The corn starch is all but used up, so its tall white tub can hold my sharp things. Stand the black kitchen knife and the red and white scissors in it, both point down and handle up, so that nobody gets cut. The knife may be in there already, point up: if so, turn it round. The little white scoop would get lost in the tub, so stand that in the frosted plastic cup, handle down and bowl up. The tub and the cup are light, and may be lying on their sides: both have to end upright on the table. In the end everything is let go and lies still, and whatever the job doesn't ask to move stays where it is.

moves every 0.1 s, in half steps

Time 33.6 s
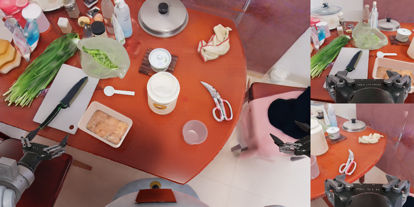C570 R612710303466559573591501542103e592677172 L414707301517558579598501478102e418660152

R481512508498502500500
R464524517496506500500
R443532524494506499489
R439534528494506497489
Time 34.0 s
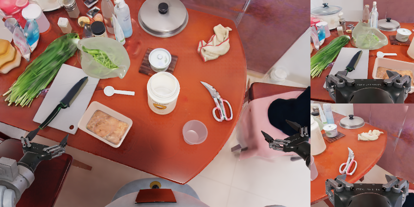C570 R605716306470562572593502537097e589679172 L414707301517558579598501478102e418660152

R437532528496506498492
R437534528496508500482
R437536530494508499484e487512507
R437538530494506499488e493512511
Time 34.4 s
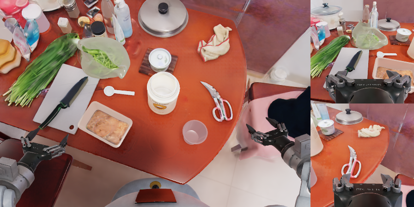C570 R594723312476566571595501531078e585683174 L414707301517558579598501478102e418660152

R454524520
R458526520498504500492
R461536524496508498493
R449534525496506502495e501512514
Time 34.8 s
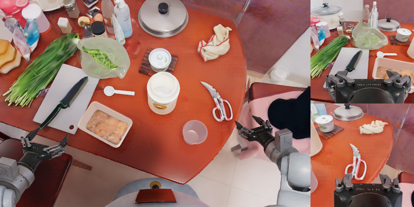C570 R586730317480568571596501526070e583686176 L414707301517558579598501478102e418660152

R462526522496504502500e556480506
R475520510
R484526500494498497500e558472506
R485524507496502500500e539484510
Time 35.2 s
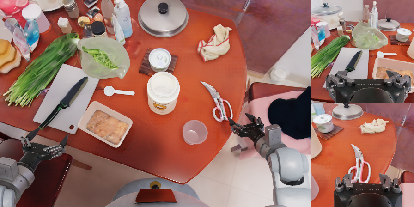C570 R582733320481569570597502524070e594681178 L414707301517558579598501478102e418660152

R487522505
R489518505498502500500
R493514507
R491512505e527490511
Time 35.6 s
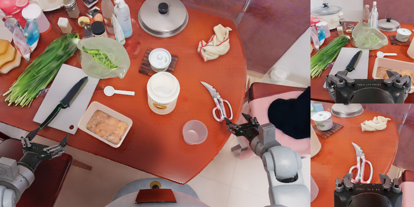C570 R580736321482570569597502523070e597681179 L414707301517558579598501478102e418660152

R495510506498502500500e535484512
R496512502
R492512503
R496510504
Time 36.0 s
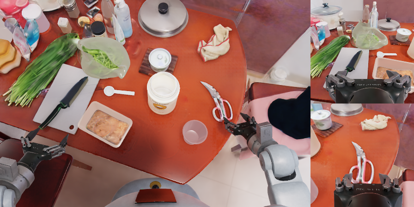C570 R579738322483571569597502523070e601679181 L414707301517558579598501478102e418660152

R498506502e521490508
Re521488506
hold
hold
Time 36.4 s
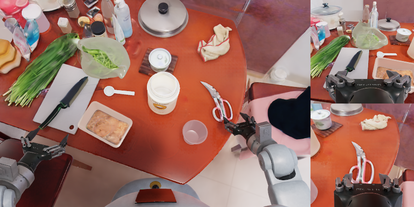C570 R579739322483570569597501522070e603678182 L414707301517558579598501478102e418660152

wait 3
R499522510
R498540520
R501530514
R499526514498502500500e526496525
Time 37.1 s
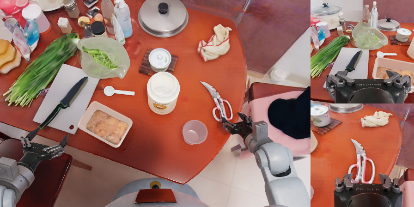C570 R578745324483571569598502522070e603680185 L414707301517558579598501478102e418660152

R498528516e533492529
R497528514
R499522512
R499516512
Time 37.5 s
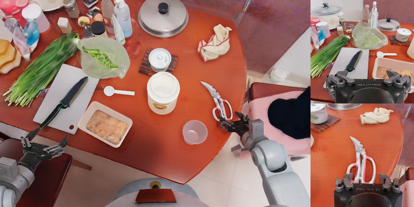C570 R578750327483571568598502522070e607680189 L414707301517558579598501478102e418660152

R499514510e524490518
R499512508e532484519
R501510506
R499508506
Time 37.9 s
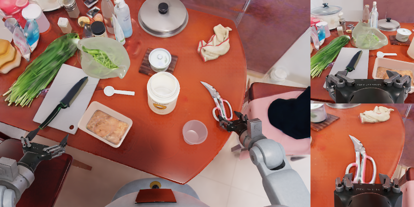C570 R578752328484571568598502522070e611678192 L414707301517558579598501478102e418660152

R499508508
R499508508e522488518
R499506506e530482519
R500502502500498498460
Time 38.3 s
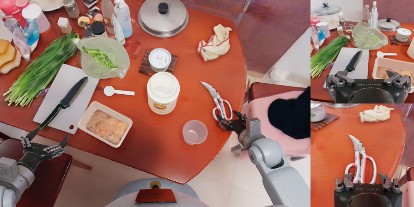C570 R577754329484571568598502522065e614677194 L414707301517558579598501478102e418660152

R500500500500500500460
R500498502500500500460
R500498502500500500460
R500498502500500500460
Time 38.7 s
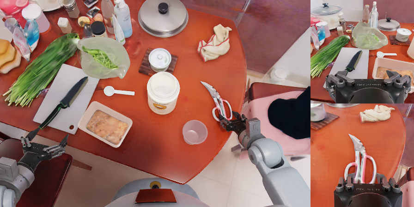C570 R577754329484571568598502522056e614676195 L414707301517558579598501478102e418660152

R500498502500500500460
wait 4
R500480500
R500462500
R502426504505492494490
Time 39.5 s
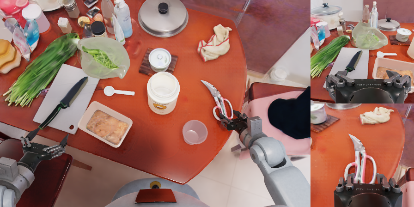C570 R577749329483572568597501523056e617673195 L414707301517558579598501478102e418660152

R500404502507486491490e561432510
R497390506509474489490e584400522
R493388505511464489490
R495394510513464493490
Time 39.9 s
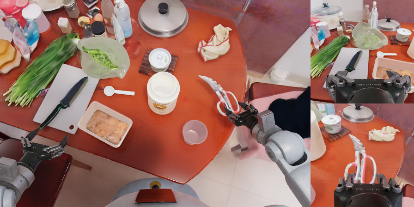C570 R577728330474569568591494541056e629657198 L414707301517558579598501478102e418660152

R495404510513464495490
R495412510514464497490e539414516
R497414512516464500490e527434513
R497422512514466501490
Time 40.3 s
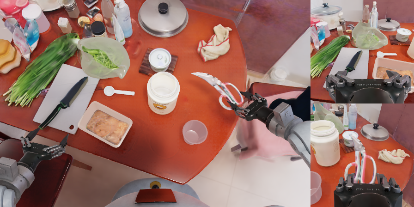C570 R574709332455561565577489563056e636643201 L414707301517558579598501478102e418660152

R502424516516468502490
R498424518520468502490
R500426520522470502490
R496426522524472500490
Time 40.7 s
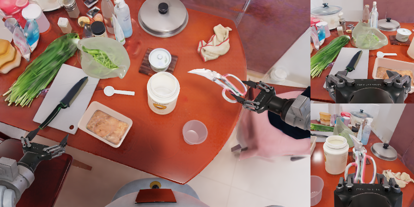C570 R571694334439551560560480578056e638639204 L414707301517558579598501478102e418660152

R495426526526472499490
R489426525526472497490
R489426527529476495490
R485428527531478491490
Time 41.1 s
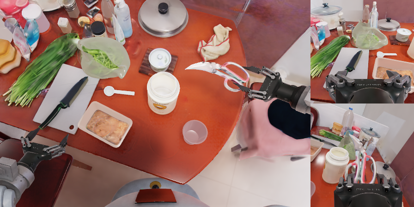C570 R568679339428541557543463582056e640636210 L414707301517558579598501478102e418660152

R483430526531478489490
R479432526530480485490
R479438526530482483490
R473438525530484481490
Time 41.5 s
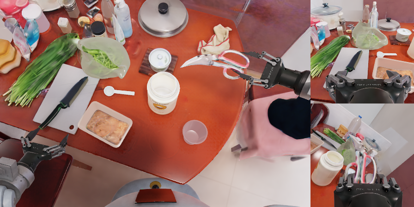C570 R564666344425537555527442577056e642630217 L414707301517558579598501478102e418660152

R474442523530486479490
R468444521528486477490
R466448519527488475490
R462450516527488473490
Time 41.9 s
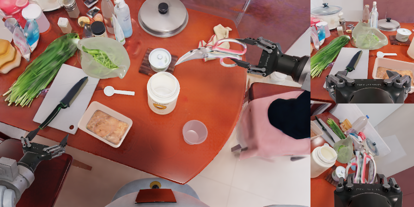C570 R558656349427540555508425565056e643623223 L414707301517558579598501478102e418660152

R460452514527488473490
R458458514525488470490
R459462512525490470490
R455466508523490470490
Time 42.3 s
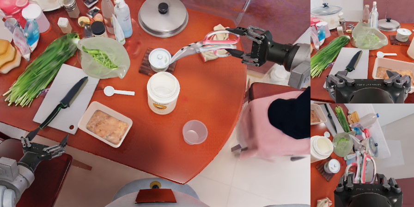C570 R550648352432545558487415551056e643614229 L414707301517558579598501478102e418660152

R453470505521490468490
R451472503521488468490
R450474501521488468490
R452482499519490468490
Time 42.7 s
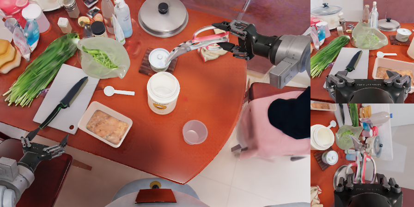C570 R541643353439552560463414536056e641603236 L414707301517558579598501478102e418660152

R450484497519488466490
R448488493518488466490
R448490493518488466490
R449496489518486466490
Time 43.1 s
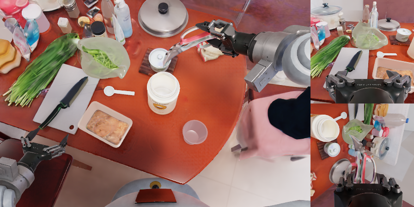C570 R532642352448558563441423522056e636590244 L414707301517558579598501478102e418660152

R451500487516486465490
R451502485514486465490
R449502487516486465490
R449506485515484467490
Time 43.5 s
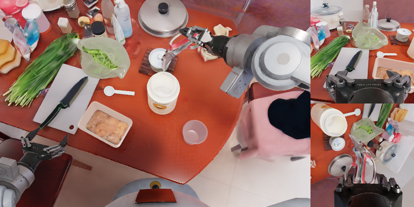C570 R522642350457563565422438508056e627576252 L414707301517558579598501478102e418660152

R449510483513482467490
R451512483512482465490
R452514481511482467490
R452516481511480467490
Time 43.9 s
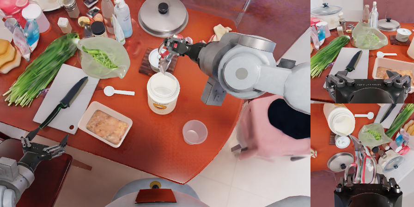C570 R512645346464567565409459493056e615564260 L414707301517558579598501478102e418660152

R456520482511480469490
R471514489508488481490
R477516490505490486490
R479518492506488484490
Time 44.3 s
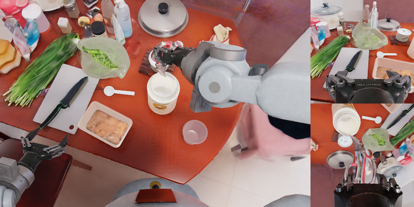C570 R507649344468569565405473482056e605558264 L414707301517558579598501478102e418660152

R477518490504486484490
R481514492503488488490
R488506497503494494490
R494508499502496496490
